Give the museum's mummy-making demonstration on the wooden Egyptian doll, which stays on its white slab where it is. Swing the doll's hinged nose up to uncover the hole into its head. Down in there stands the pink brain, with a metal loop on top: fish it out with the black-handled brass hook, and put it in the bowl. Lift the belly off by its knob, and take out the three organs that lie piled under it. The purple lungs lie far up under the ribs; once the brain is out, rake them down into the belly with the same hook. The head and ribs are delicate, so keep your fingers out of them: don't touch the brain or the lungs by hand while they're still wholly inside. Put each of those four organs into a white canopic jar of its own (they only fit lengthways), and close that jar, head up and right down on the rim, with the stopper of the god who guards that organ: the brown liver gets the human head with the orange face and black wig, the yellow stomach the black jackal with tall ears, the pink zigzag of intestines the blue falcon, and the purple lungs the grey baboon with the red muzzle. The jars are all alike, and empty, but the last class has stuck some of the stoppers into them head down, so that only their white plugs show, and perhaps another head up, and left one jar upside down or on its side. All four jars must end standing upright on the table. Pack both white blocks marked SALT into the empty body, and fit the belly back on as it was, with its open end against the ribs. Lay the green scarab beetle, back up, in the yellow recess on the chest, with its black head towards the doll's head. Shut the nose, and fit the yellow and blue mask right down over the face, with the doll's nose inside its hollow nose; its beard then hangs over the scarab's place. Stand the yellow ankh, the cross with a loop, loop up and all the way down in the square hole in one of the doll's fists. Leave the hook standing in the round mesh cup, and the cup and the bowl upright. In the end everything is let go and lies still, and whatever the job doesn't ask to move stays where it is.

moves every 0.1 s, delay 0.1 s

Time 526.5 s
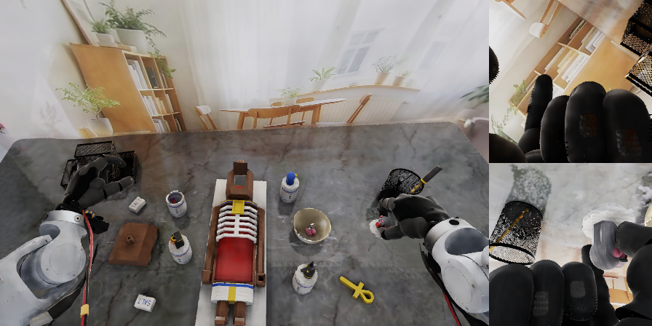C549 R579645330455587519462501408025e616583215 L427635357583521552447499585042e387595234

R470499508500495500490
R462498510500494500490
R475498507500496501490
R476497507501497501490
R470499508500496500490
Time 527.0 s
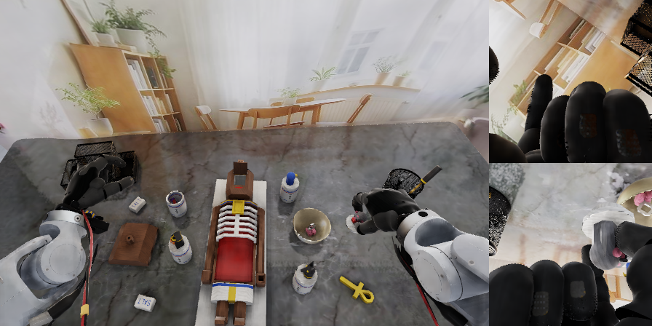C549 R566645333453587516468500405025e613588220 L427635357583521552447499585042e387595234

R462499509500494501490
R476497507501496501490
R477499507500496500490
R470500508500495499490
R462499510500494501490
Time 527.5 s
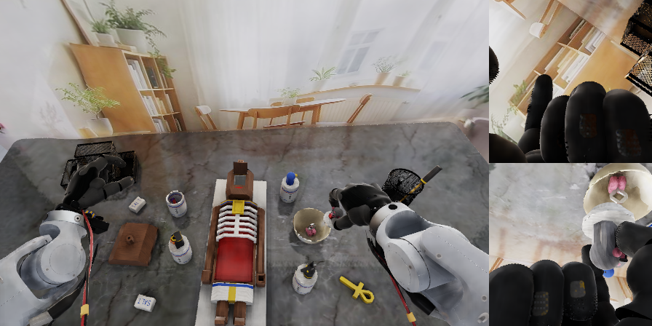C549 R554645336453587513475500403025e609594226 L427635357583521552447499585042e387595234

R476499506500497501490
R477499507500497500490
R471500508500495500490
R462499509500494501490
R477499506500497500490
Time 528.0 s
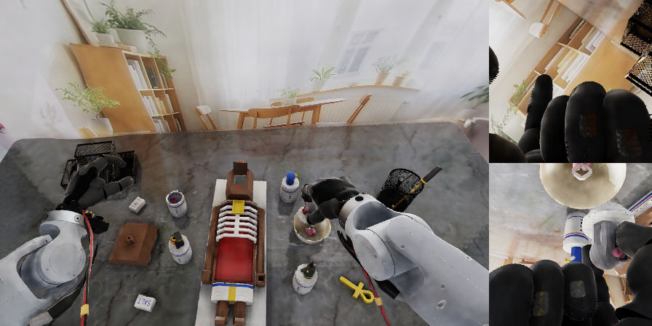C549 R537646340452587508483500401025e602601234 L427635357583521552447499585042e387595234

R477498506500496500490
R471500508500495500490
R463499510500494500490
R477499506500497500490
R477499507500497500490
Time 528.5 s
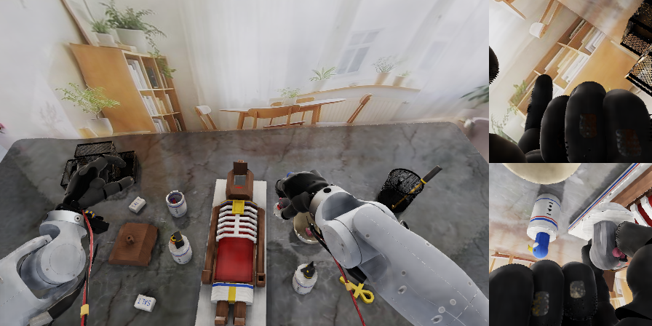C549 R523645343451587505491500400025e595606241 L427635357583521552447499585042e387595234

R471501508500495500490
R462499509500494501490
R478499506500497500490
R477499506500496500490
R471501508500495499490
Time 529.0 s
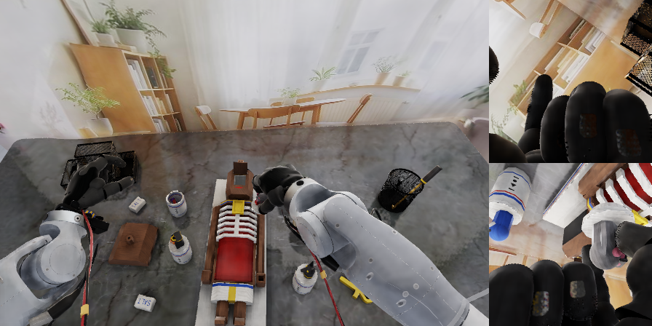C549 R510645346450587501497500400025e587608248 L427635357583521552447499585042e387595234

R463500509500494500490
R477499506500496500490
R478499506500497500490
R471500508500496499490
R462500508500494500490
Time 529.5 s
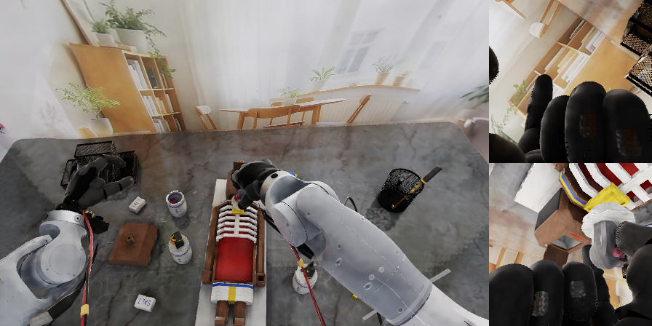C549 R499646349451587498504500400025e579610254 L427635357583521552447499585042e387595234

R477499506500496500490
R478499507500496500490
R472500509500495500490
R463499509501494500490
R477499506501497500490
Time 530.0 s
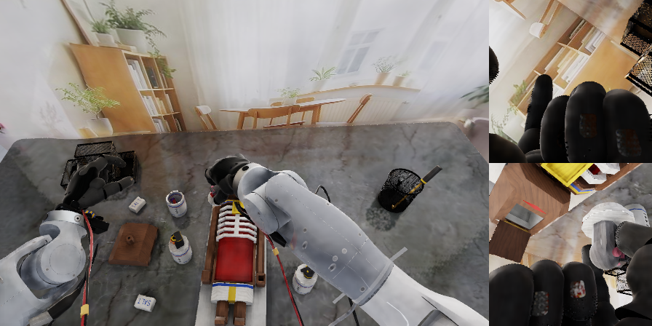C549 R482646353451587493513500401025e568609262 L427635357583521552447499585042e387595234

R477499506500497500490
R472500509500496499490
R463499509500494500490
R477499506500496500490
R481500506500497500490
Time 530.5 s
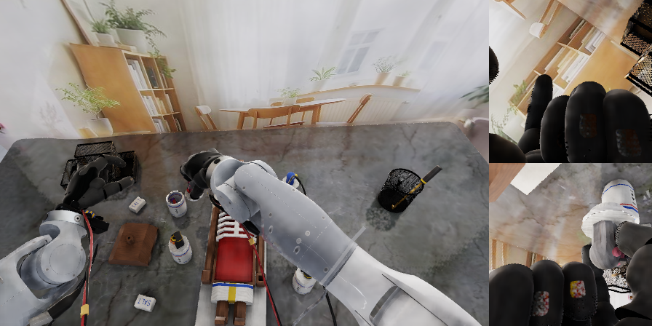C549 R468646356451587490520500402025e557606269 L427635357583521552447499585042e387595234

R480502507500497500490
R477501506500496500490
R482501505500497499490
R486500504
R490503503500499500490
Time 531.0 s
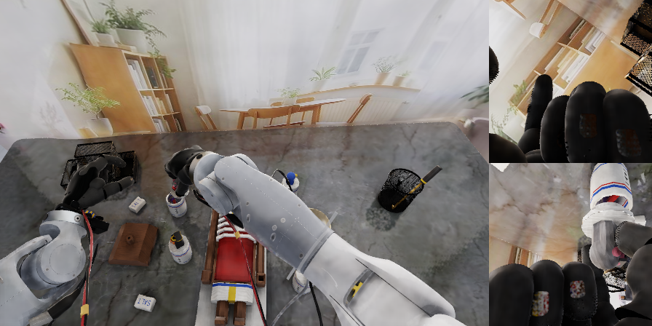C549 R459646358452587488525500403025e549603273 L427635357583521552447499585042e387595234

R494506502
R497507502500499500490
R496506501
R496506502
R496506501500499499490
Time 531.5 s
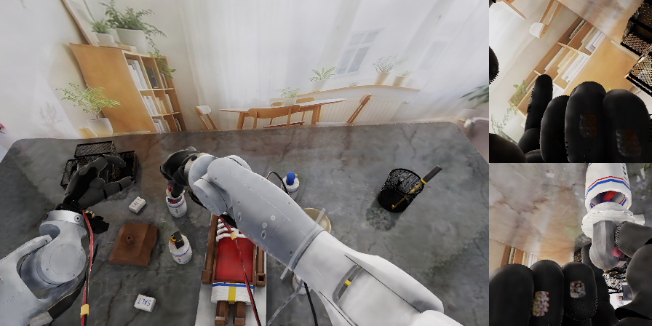C549 R456649359452587487526500404025e546602274 L427635357583521552447499585042e387595234

R497505501
R498502501
hold
hold
hold
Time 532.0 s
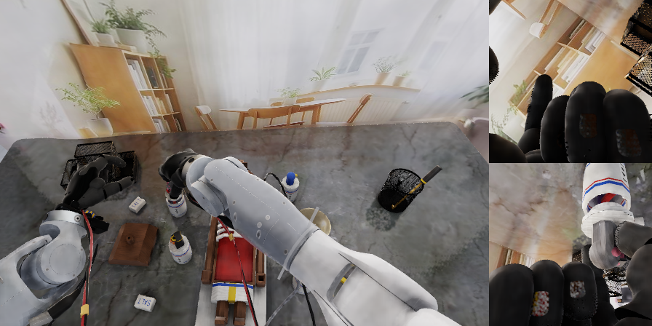C549 R454651359453587487527500404025e544602274 L427635357583521552447499585042e387595234

R499502501500500502490
R498505502
R499506501499501502490
R499506500
R500506500
R500506499
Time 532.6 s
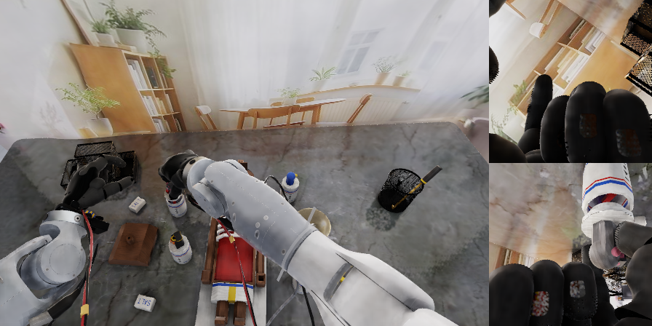C549 R453652360451586487527501404025e543602274 L427635357583521552447499585042e387595234

R500507499
R500508499
R501507499
R500504499
hold
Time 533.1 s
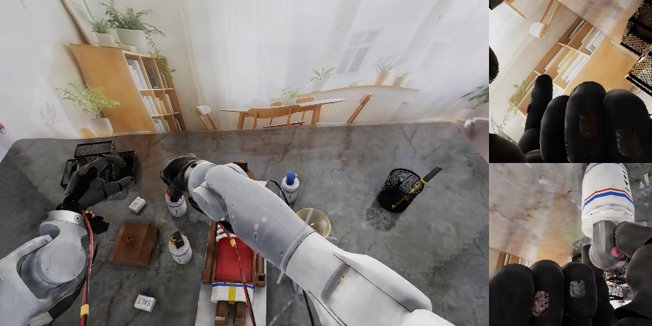C549 R454655360450586487526500404024e542602274 L427635357583521552447499585042e387595234

hold
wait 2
R500500500500500500522
R500500500500500500522
R500500500500500500515
hold
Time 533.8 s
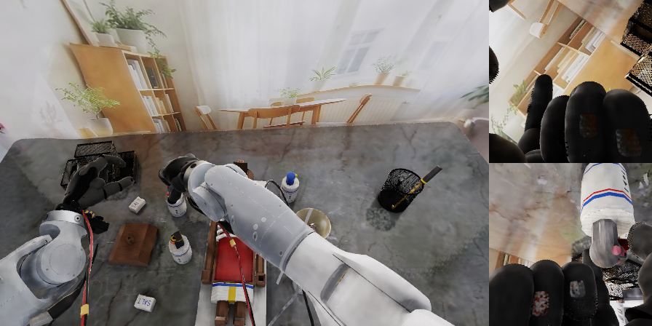C549 R453655360450586487526500404038e542602274 L427635357583521552447499585042e387595234

hold
hold
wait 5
R499490500 L499505501500504507517
R498481499 L498510502499508513517
R505477500 L495512503499510516509
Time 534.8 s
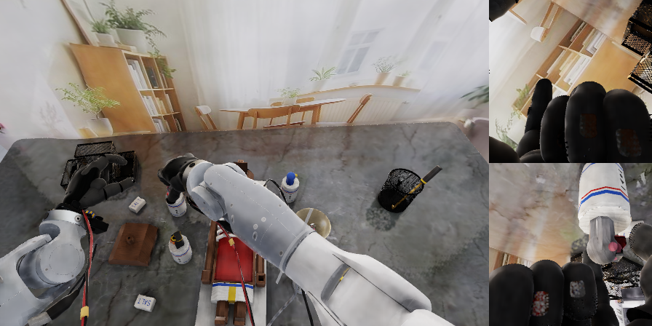C549 R453655359451586486527500404040e542602274 L428636357583524550450497586050e387595234

R513479502502501500500 L496512503500510516500
R527486502503503500500 L496511503500508515500
R535492501504503500500 L496510503499507513500
R535497501503502499500 L497507503499506510500
R535498501503502499500 L497507502500506510500
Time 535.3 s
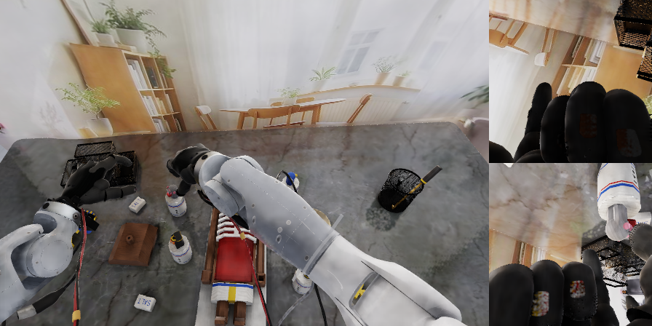C549 R462646359450586491525504403040e553604271 L426642359580548535468487594057e385591239

R536496501503503499500 L497508502500507511500
R539498501503503499500 L496508502499506511500
R538497501503503499500 L496507503500506511500
R539497501504503499500 L498508502500507511500
R538496501504502499500 L498509502499506510500
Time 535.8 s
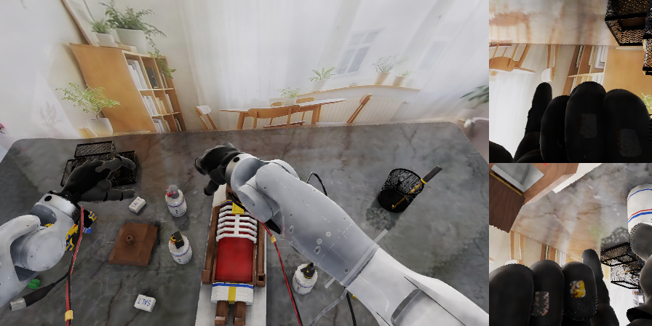C549 R478644360452587497521509403040e565607267 L425645359574562526481482596057e385590242

R539497501504502499500 L498508502499506510500
R539497501504503500500 L498508502500507511500
R539497500503503500500 L498507503500506511500
R538497500503503499500 L499508503500506510500
R539496501503502499500 L499508502500507510500
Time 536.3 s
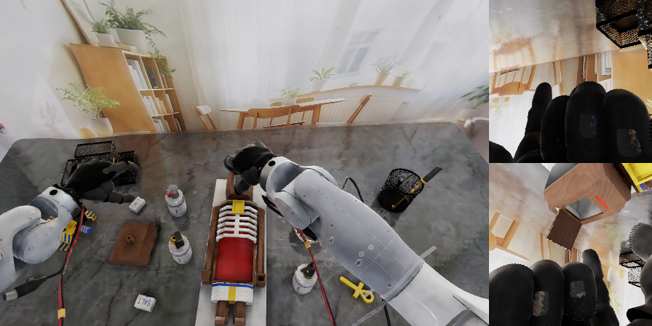C549 R498642360453588506517516403040e579607260 L424650360562577517497481598057e385588246

R538497500503502499500 L498508502499506511500
R539497501504503499500 L498507503499506511500
R539497500504503499500 L499507503500507511500
R539497500503503499500 L499508502500507510500
R538497500503502499500 L499508502499506510500
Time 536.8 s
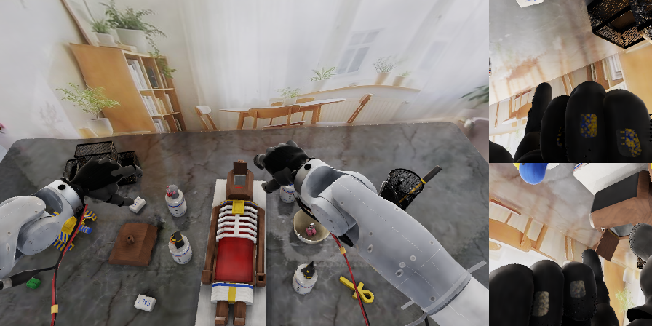C549 R516640361454588514514522404040e590604254 L423654361547588510513482598057e386587250

R538497500503502499500 L499508502499506511500
R539497500503503499500 L499507503500507511500
R539497500504503499500 L499507503500507510500
R539497500504502499500 L499508502500506510500
R538497500503503499500 L499508502500506511500
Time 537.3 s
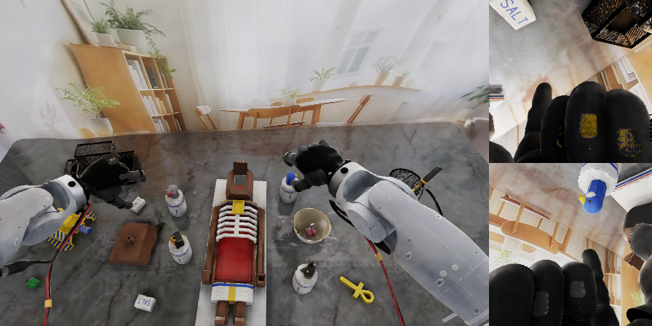C549 R532639361456587520511528405040e598601248 L423658361532595505526486596057e387586253

R539497501503503499500 L499508502499507511500
R539497500503503499500 L499507502499507511500
R537498500503503499500 L499507503500506510500
R525499500 L500504502500503506500
R520499500501501499500 L500504501500503504500
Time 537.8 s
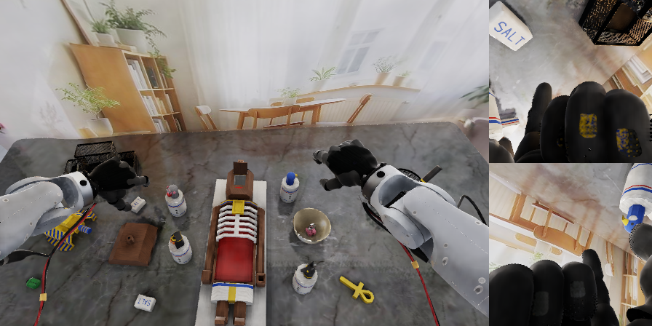C549 R550637361458586527508534406040e605596242 L422661362513599502539493592057e389585257

R519498501502501500500 L499504501500503505500
R520498501 L500504501499503505500
R517500500501502499500 L500503501499503504500
R514499500 L500502501500502503500
R511499500 L500502501500502503500
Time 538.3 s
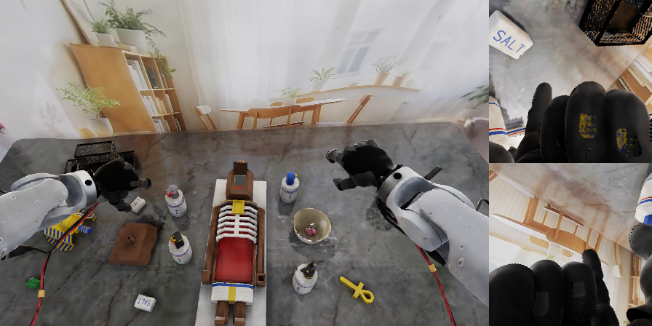C549 R558636361458586530507536407040e608594240 L422663363505600500544497590057e390585259

R510499500 L500502500500502503500
R510499500 L500502500
R510499501501501500500 L500502500500501502500
R510498501 L500502501500501503500
R506499500
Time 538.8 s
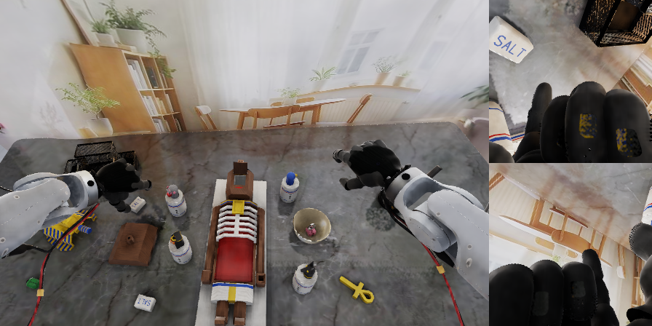C549 R562636361459586531506537407040e609593239 L422664363501600500546499589057e390585260

R504499500
R502499500
R502499500
hold
R502499501
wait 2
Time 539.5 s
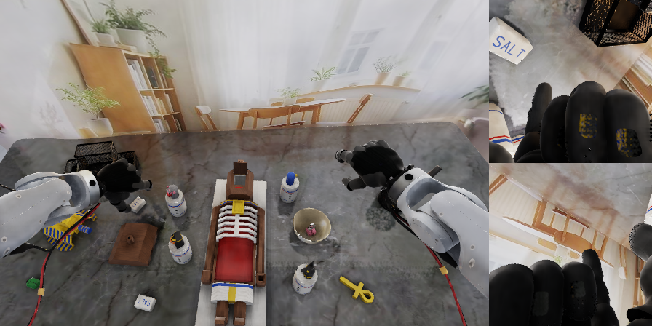C549 R564636361459586532506537407040e609592238 L422664363500600500547500588057e391585260

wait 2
L500507499
L500513499
L501516498
L500514498499500499489
L500511498499500499489
L499510498
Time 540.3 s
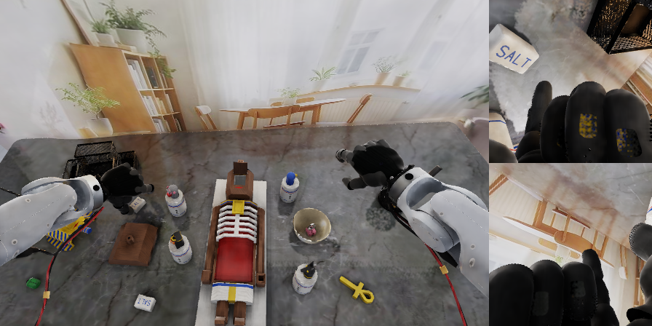C549 R564636362459586532506537407040e609592239 L422669363500600501547499588051e393587261

L500508498
L500508498
L499509499
L499508499
L499504498
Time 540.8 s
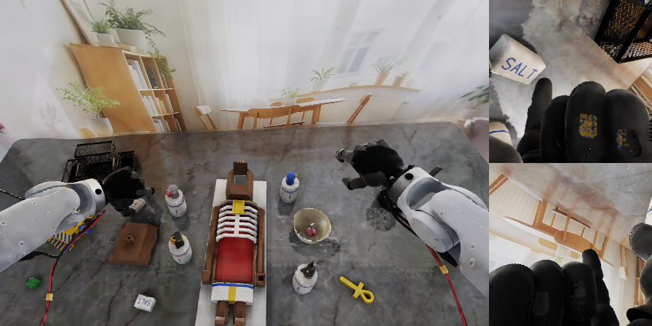C549 R564636362459586532506537407040e609592239 L422673363500600500547500588048e395588262

L500502498
hold
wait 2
L500501499500500500467
L500500499500500500467
L500500500500500500482
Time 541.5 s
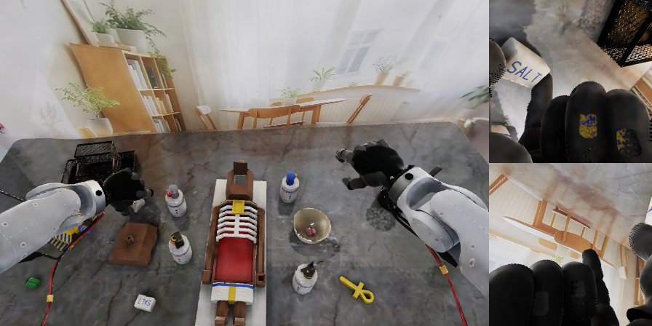C549 R564636362459586532506537407040e609592239 L422674363500600500547500588035e395588262

L500500500500500500482
L500500500500500500482
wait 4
L500495500
L500489500
L501484499
L503481500501501499490
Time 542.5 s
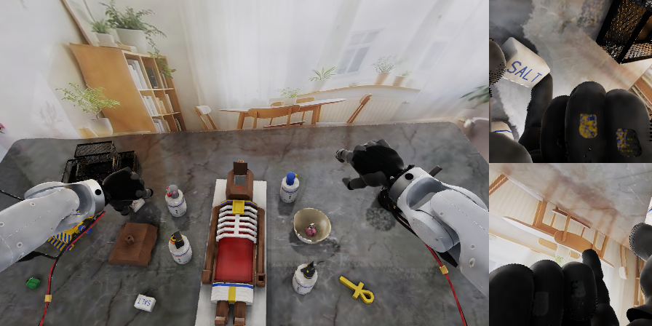C549 R564636362459586532506537407040e609592239 L422672362500600500547500588035e394588262

L512473494501505499490
L519466489500509500490
L527458484500512500490
L531454481501514499490
L533453480501515499490
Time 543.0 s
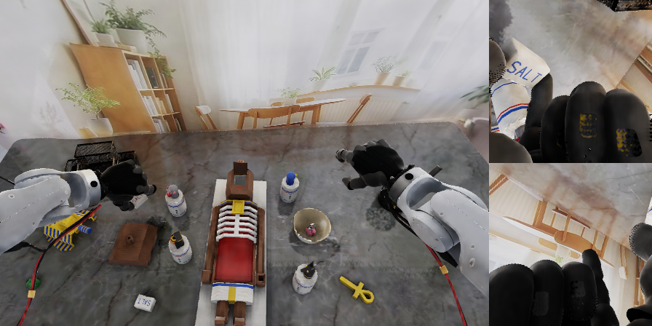C549 R564636362459586532506537407040e609592239 L428659357499600499556501583035e387582257

L533454480501514500490
L532464481501512499490
L530475482501511499490
L526482482501510500490
L527488481501510500490
